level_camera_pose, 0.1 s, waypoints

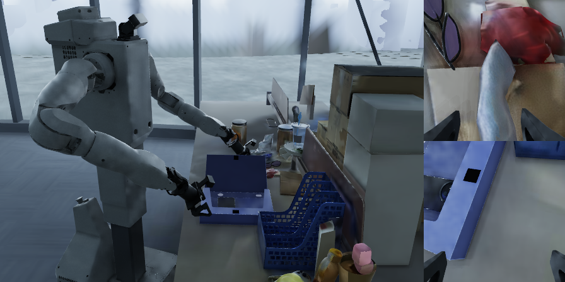R -24 740 1285, 60 72 36, 26 26 -93, 89. L 217 839 1935, 63 77 -10, -15 0 -99, 52. Base. Head 19 55. Camera 884, 0 34 94, 100 0 0
R494685571560572536526526407089 L554710734563577490485500401052 B500500500 E500500

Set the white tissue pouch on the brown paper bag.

R494685571559572536526526407089 L555713733563577489484499401051 B499501500
